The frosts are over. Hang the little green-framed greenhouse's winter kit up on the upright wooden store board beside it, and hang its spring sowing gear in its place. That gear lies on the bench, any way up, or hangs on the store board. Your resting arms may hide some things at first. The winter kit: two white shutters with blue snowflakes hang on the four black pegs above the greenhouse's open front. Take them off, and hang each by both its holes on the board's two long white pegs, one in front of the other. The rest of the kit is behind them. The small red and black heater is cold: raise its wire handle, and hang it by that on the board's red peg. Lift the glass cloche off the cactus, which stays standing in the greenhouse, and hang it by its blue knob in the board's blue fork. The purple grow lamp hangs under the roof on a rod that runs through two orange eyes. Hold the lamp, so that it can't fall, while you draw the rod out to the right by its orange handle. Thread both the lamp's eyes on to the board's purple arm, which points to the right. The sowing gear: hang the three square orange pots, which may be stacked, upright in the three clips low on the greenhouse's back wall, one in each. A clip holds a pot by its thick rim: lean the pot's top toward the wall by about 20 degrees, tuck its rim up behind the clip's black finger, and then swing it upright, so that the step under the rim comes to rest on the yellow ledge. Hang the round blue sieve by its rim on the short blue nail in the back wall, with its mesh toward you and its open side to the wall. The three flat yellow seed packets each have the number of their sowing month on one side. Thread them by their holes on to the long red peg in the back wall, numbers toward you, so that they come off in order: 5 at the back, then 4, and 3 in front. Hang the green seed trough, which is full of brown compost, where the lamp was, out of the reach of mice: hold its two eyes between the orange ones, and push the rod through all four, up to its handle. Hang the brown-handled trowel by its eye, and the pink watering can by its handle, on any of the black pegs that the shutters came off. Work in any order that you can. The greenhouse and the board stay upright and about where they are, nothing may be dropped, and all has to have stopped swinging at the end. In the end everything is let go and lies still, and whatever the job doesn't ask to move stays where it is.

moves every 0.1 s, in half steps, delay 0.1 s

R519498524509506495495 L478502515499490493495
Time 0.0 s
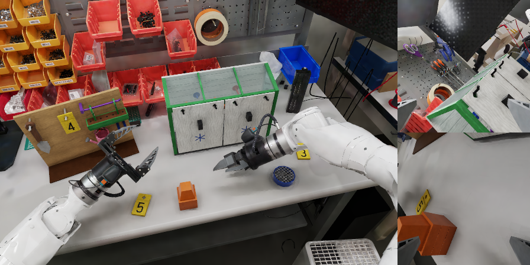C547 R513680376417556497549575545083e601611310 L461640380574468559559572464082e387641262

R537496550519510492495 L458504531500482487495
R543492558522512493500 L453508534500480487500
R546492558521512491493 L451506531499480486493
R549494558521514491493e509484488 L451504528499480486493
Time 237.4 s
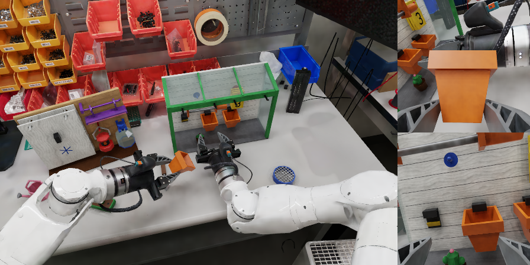C547 R505674410472499596594519528061e589629317 L479666371574544551546523414035e388644262

R497482441490488533500e552526456 L499492506
R492484435490488533512e550534453
R495490430492488535512
R491492428490488533507
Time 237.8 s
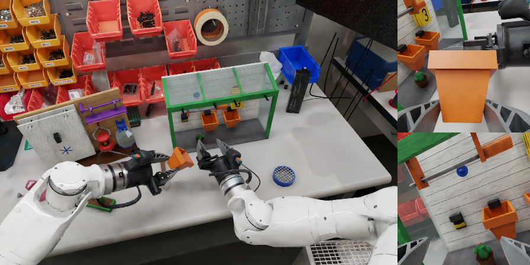C547 R503669398463496593584542535068e598633310 L478664372574545551549518414035e389644264

R489492427491488530500
R490494452493492521500e523534464
R490498452493494521500e522542460
R487494439493492526500
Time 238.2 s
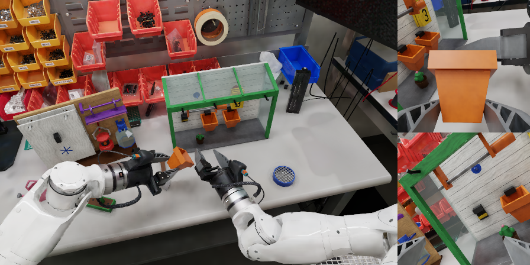C547 R501666386457493590572558539072e603637303 L478664373574544551549518414035e389644264

R487500444493492521500
R486498447495492519500
R484494441495492522500e510538461
R481498441493490521500e511542456
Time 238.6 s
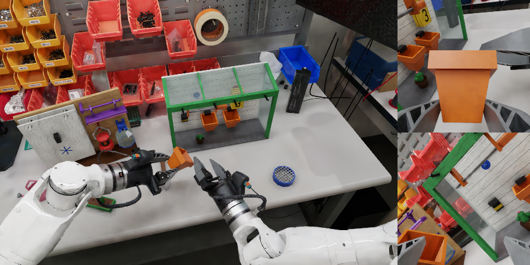C547 R498664375454488588559570541072e605641298 L478664373574544551549518414035e389644264

R494506467494496512500
R496508475495498509500
R493498472497496512500
R488498469496494511500e504530469
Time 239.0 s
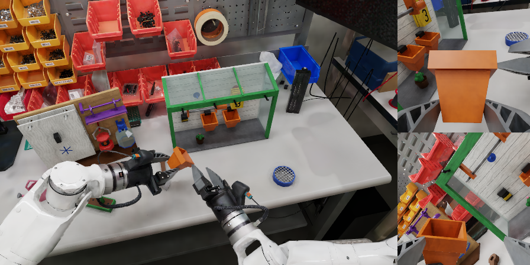C547 R496663368452485586550576541072e607647293 L478664373574544551549518414035e389644264

R490504475496496508500e503532465
R497504480498500507500
R496504482498498507500
R495500484498496507500
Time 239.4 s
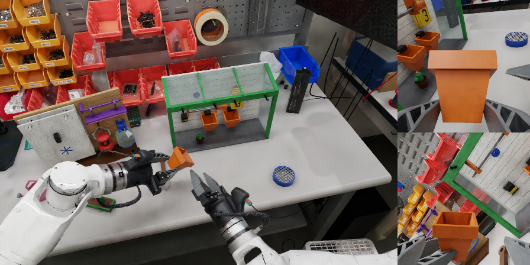C547 R494663363451484585545579541072e607651288 L478664373574544551549518414035e389644264

R495500484498498504500e501524469
R495502484498498504500e500530464
R499506488497500505500
R498506494
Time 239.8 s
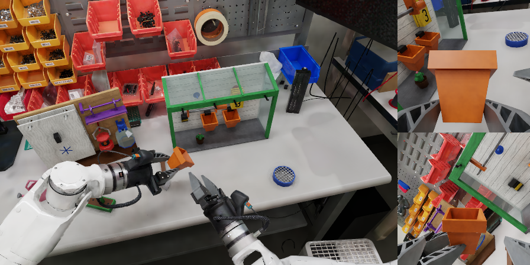C547 R493662361450482585542581541072e607654284 L478664373574544551549518414035e389644264

hold
hold
hold
R490496516
R482492529
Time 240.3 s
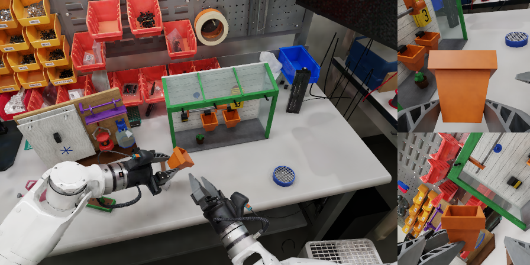C547 R493662361450483585541582541072e607655284 L478664373574544551549518414035e389644264

R482488535500500503500
R485488530e483526495
R489492519e488528484
R494500515
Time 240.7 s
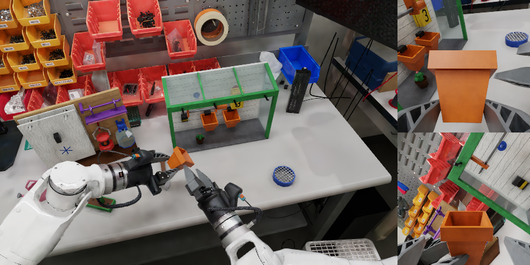C547 R490660366450482585540582541072e604657286 L478664373574544551549518414035e389644264

R493502513
R491498515
R492496516e488518491
R492498516e489520489
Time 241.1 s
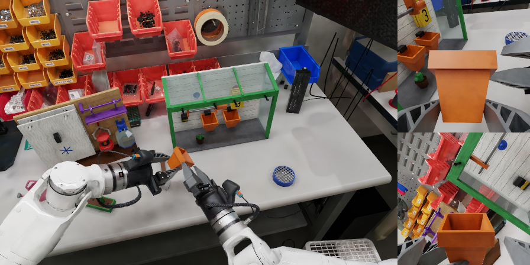C547 R488660369450482585540582541072e602660285 L478664373574544551549518414035e389644264

R496502514
R496502508
R498502504
Re498506494
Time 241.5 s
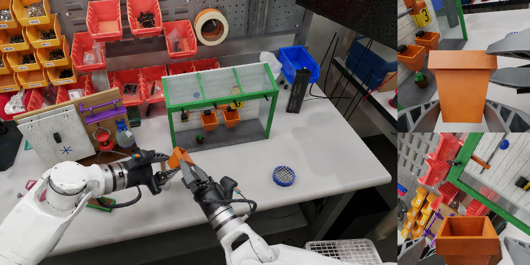C547 R487659370450482585540582541072e601662284 L478664373574544551549518414035e389644264

R501502502499500498460
R501502502499500498460
R500502500500500500460
R500500500500500500460
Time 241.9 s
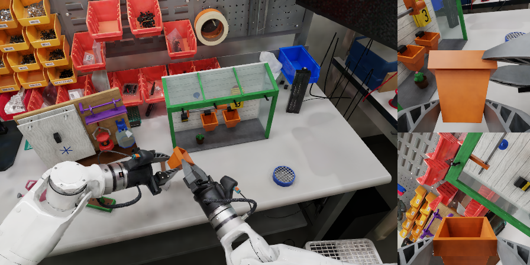C547 R487660371450483585540582540055e600663283 L478664373574544551548518414035e389644264

R500500500500500500460
R500500500500500500460
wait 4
L500500500501500502514
L500500500501500502512
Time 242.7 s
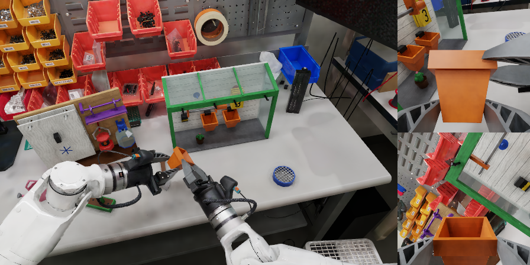C547 R487660371450483585540582540054e600663283 L478664373574544551548518414035e389644264

L500500500500500500510
hold
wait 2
L478486485
L455474469
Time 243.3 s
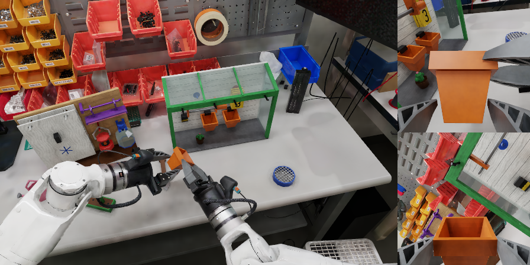C547 R487660371450483585540582540054e600663283 L478664372574544551548518414045e389643263

L459478477
L463474501499492498505
Re496512485 L458462518497488492505
Re495514484 L455460523497488492500
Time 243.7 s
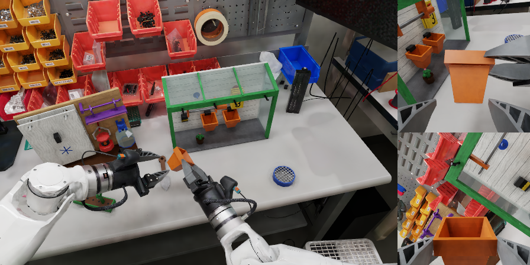C547 R487660371450483585540582541054e600663283 L470658370573543553551516416048e385637258

R503508513499504488490 L445470528495482491500
R503512526500504474490 L441472531493476488500
R504502528501504476490 L445480528493480491500
R505500529501504476490 L440486514494480492516
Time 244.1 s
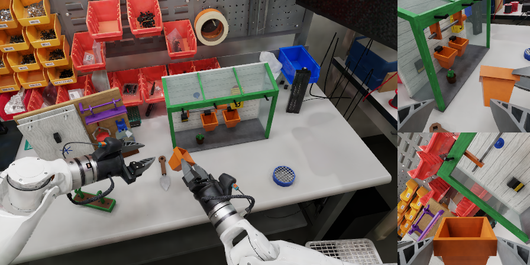C547 R487662374450489586549578539054e600663284 L460651375569540560562508422050e384633255

R502504532501504472490 L428492506492474493516
R505500529503504475490 L437496501492478496509
R504500528503504478490 L454500493495484497500e496472465
R502502519502502486490 L465502492496488498500e503512472
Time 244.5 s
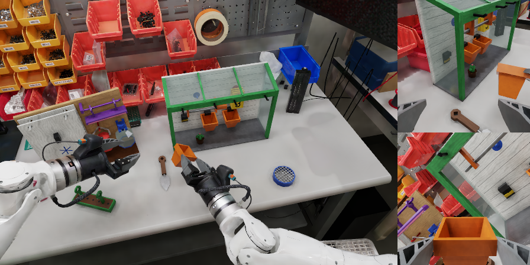C547 R488664379451498587564568537054e600661288 L448650376561540568574501433065e382627249

R503500523500504484490 L452504487496484498500
R504506525500504477490 L442500487498480497500
R504502530501504476490 L437506478496478495500
R505504532503504475490 L438510473496478498500
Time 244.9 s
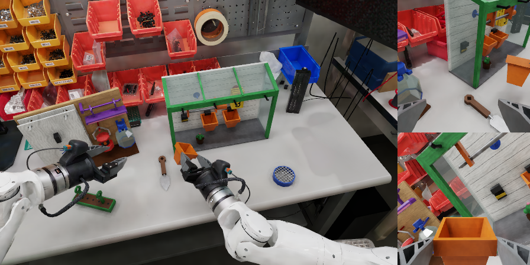C547 R488666383453505588573559535054e598660291 L437652373553543573582497442065e385636242

R506504533502506473490 L437516468496478498500
R505504532500506474490 L440520466497478500518
R503500533501504476490 L442526462498480501518
R505502532503504475490 L445528459498482501511e529516439
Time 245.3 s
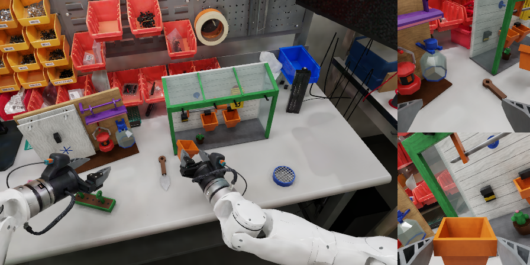C547 R489668389458513590584544533054e596658296 L425656367542545579589495455076e391646232

R506504533502506473490 L451534457498484501500e528508435
R505504532500506474490 L456540453498484504500
R503502533500504474490 L458542454498486504500
R505504532500504474490 L467544452501488504500
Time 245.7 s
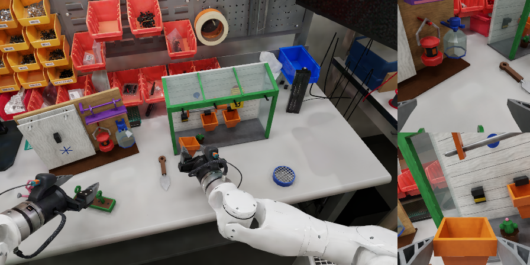C547 R490670395464521591591527530054e592656302 L415663358532546583594496466082e397649220

R505502532501506476490 L470548450499488506500
R504504530500506474490 L475552449499490506500e542492437
R499506547500504474490 L485528471501494504500e523490461
R496508559501504476490 L494514487
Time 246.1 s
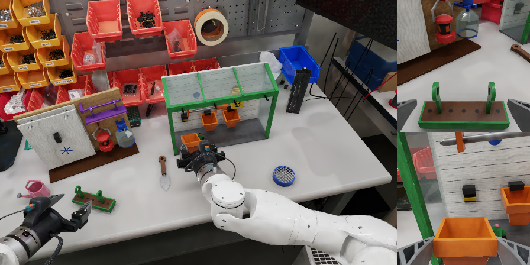C547 R491672401471527592596510527054e587654307 L410672349524547585596500472082e405650209

R498504542502504486490
R493500533
R494504535
R496504537
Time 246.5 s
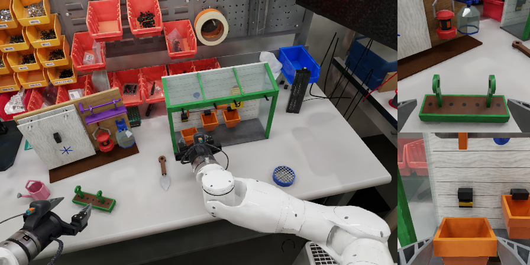C547 R490674409475529592597502526054e582653311 L410673348524547585596500473082e406650208

R495502529
R496500524
R496500518
R498500517
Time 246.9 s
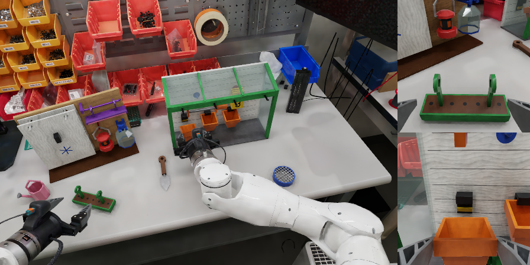C547 R489675414475529592597502526054e579652313 L410673348524547585596500473082e406650208

R498500517e493494508
R498502517
R498502517
R499502511
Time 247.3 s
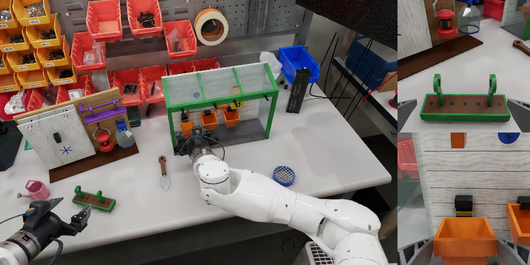C547 R488675417475529592597501526054e578651314 L409673348524547585596500473082e406650208

R501500504
hold
hold
hold
R501500504
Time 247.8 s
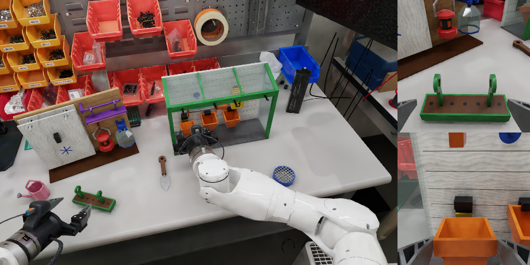C547 R488675418475529592597501526054e577651315 L409673348524547585596500473082e406650208

R501502507497500500490
R501502512
R501498514
R501498517
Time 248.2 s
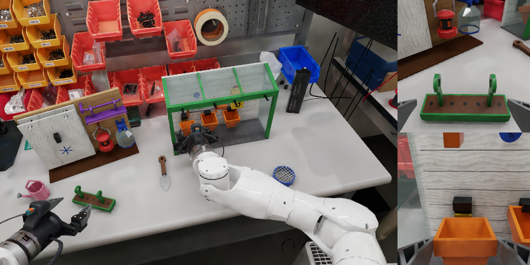C547 R488675420475530592597502526054e577651315 L409673348524547585596500473082e406650208

R501498514497500500490
R501496512
R501490507
R501492504
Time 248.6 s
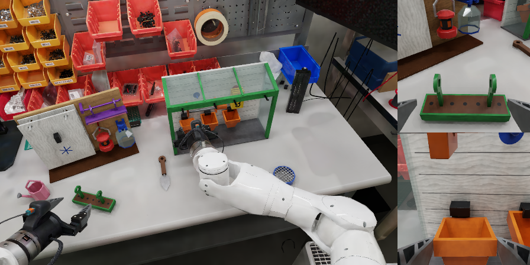C547 R488675422475531592597502526054e576650316 L409673348524547585596500473082e406650208

R500492503503500500490
R500492503
R500496503506500501490
R500500500508500501490
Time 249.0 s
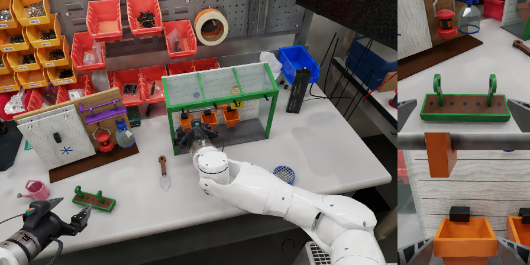C547 R488673423475529592597501526054e576650316 L409673348524547585596500473082e406650208

R500502500510500503490
R502504499511500504490
R500504500511500504490
R500506500512502503490
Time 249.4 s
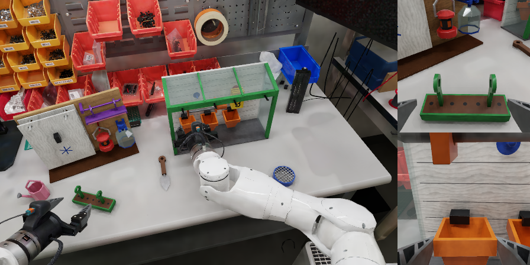C547 R488673423474522594597502526054e576651315 L409673348524547585596500473082e406650208

R500506500515502503490
R500508500515502503490
R500508500514500504490
R500510500514500504490
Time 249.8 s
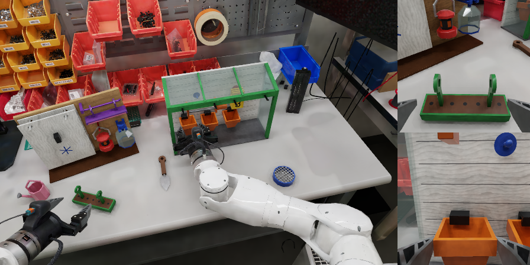C547 R488674423475511596597501525054e575654313 L409673348524547585596500473082e406650208

R500510500515500503490
R500508500508500501490
R499506498
hold
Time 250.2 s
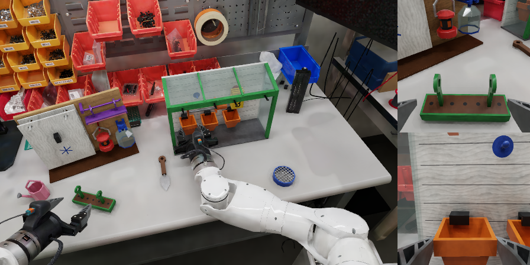C547 R488675423474503597597501526054e574656312 L409673348524547585596500473082e406650208

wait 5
R500504500504500502490
R500506500507500502490
R501504502506500501514
R503502500503500500507
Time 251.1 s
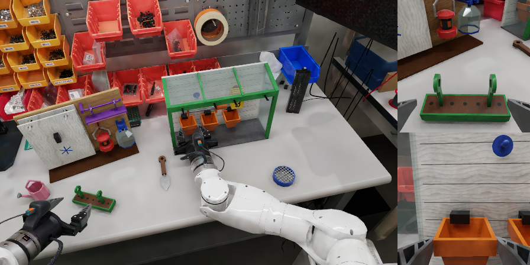C547 R488676423474500597597501526055e574657312 L409673348524547585596500473082e406650208

R503502500500500500505
hold
R510500477
R514498453
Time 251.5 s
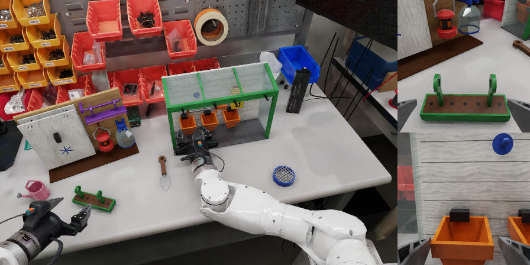C547 R488676422474500597597501526061e575657311 L409673348523547585596500473082e406650208

R529504439492498499500
R540506438483494498500
R555504457473492498500
R560502476466492496500
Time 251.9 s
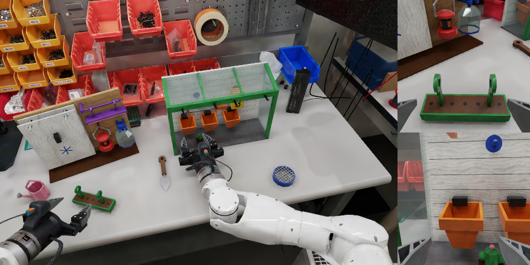C547 R492678411471509595596503529061e585656307 L409673348523547585596500473082e406650208

R563492486468492495500
R563486486471490495500
R567490485469492494500
R571490487468494492500
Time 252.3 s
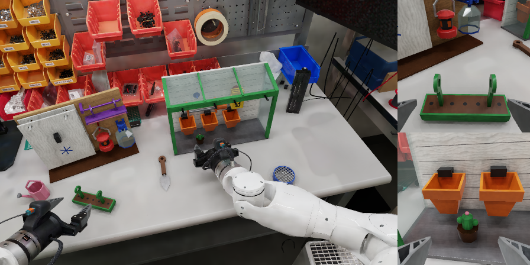C547 R503680405465535587593507535061e598647303 L409673348523547585596500473082e406650208

R571488487470494491510
R574488487470494491510
R577488485470496488506
R581488487470498488500
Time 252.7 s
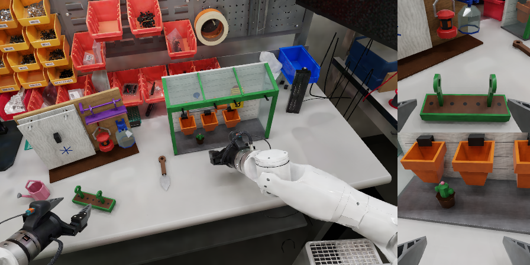C547 R516682400463558572592510539070e606638300 L409673348523547585596500473082e406650208

R552486498484500492500
R553486499485504494500
R562498482476502489500
R559490494483504491500
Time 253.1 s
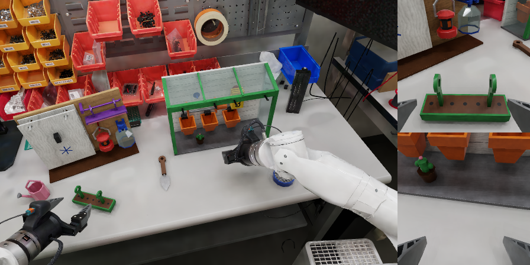C547 R527682395467573560592510538070e609632298 L409673348523547585596500473082e406650208

R555488492484506492500e508460501
R564494480479506489500e508454501
R564488490483506488500
R560486489484510490513
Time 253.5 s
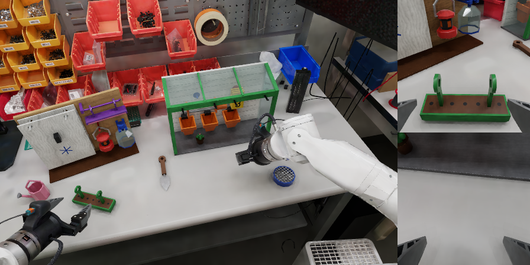C547 R538683391474584548593509535070e610626298 L409673348523547585596500473082e406650208

R565492476480512488513
R558490480484510490507
R558488480484512490500e505458496
R557492473483514491500e505454496
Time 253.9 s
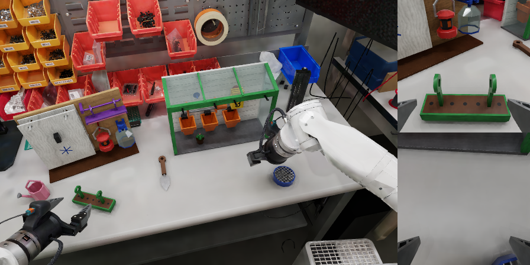C547 R549682385483591537596507528082e611621298 L409673348523547585596500473082e406650208

R558484480487514490500
R537486492494510492500
R528490491495508494500
R524494486493510495500
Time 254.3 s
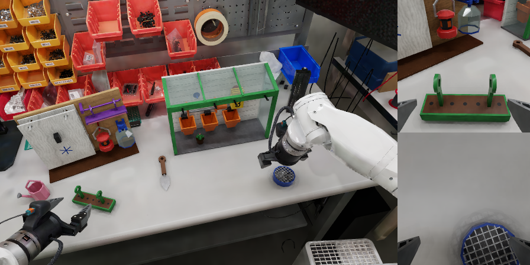C547 R558681381491595529598503520082e611615298 L409673348523547585596500473082e406650208

R526492487495510497500
R524492491496508498500e502472493
R521494494496506498500e502470493
R518490496498506497500
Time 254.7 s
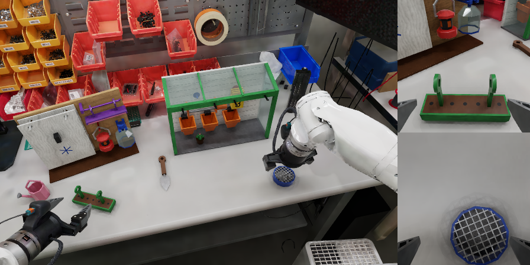C547 R562681377495597525599502515082e612612297 L409673348523547585596500473082e406650208

R515490496498506497500
R513494494498506497500
R515494496499506498500
R510496497e499474496
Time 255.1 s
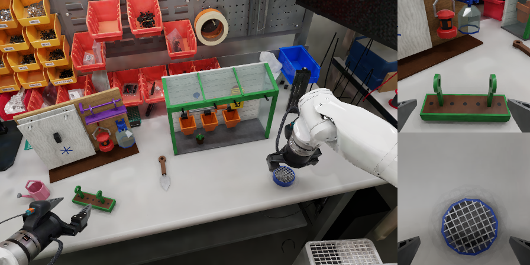C547 R564680376497597523599500512082e612609297 L409673348523547585596500473082e406650208

R506496501e499476496
R507492505
R501494504
R502498503
